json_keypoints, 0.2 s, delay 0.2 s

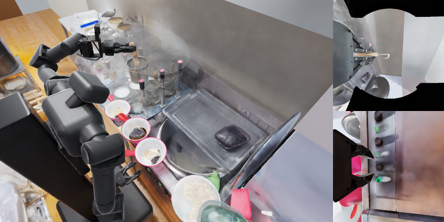R 154 -125 -68, 100 1 2, -1 100 1, 59. L 420 186 534, 87 -49 -9, -49 -87 1, 14. Camera -37 -647 1078, 42 51 -76, 77 -64 0
{"right": {"points": [33.8, -126.2, -70.2, 154.2, -164.1, -68.5, 153.3, -85.4, -67.6]}, "left": {"points": [315.3, 244.1, 544.9, 411.3, 170.9, 534.0, 427.8, 200.6, 533.8]}}

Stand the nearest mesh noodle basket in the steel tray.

{"right": {"points": [33.6, -126.3, -70.3, 154.0, -164.6, -68.6, 153.0, -85.0, -67.9]}, "left": {"points": [339.5, 236.7, 623.1, 422.1, 149.6, 613.2, 435.4, 164.5, 613.1]}}
